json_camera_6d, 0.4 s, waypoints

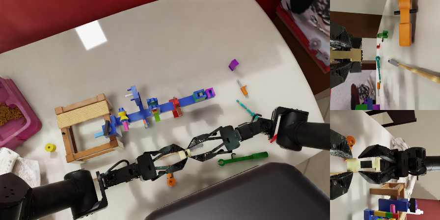R 89 147 845, -91 37 17, -33 -92 23, 25. L 65 150 824, 91 -24 33, -32 -92 23, 26. Camera 942, 0 -24 -97
{"right": {"position": [0.089, 0.147, 0.845], "rotation": [-0.244, -0.152, -0.958, -0.328, -0.916, 0.229], "gripper": 0.025}, "left": {"position": [0.065, 0.150, 0.824], "rotation": [-0.251, 0.319, 0.914, -0.324, -0.917, 0.231], "gripper": 0.026}}

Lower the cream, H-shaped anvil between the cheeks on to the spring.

{"right": {"position": [0.091, 0.148, 0.847], "rotation": [-0.246, -0.152, -0.957, -0.328, -0.916, 0.230], "gripper": 0.000}, "left": {"position": [0.056, 0.153, 0.820], "rotation": [-0.251, 0.318, 0.914, -0.323, -0.918, 0.230], "gripper": 0.029}}
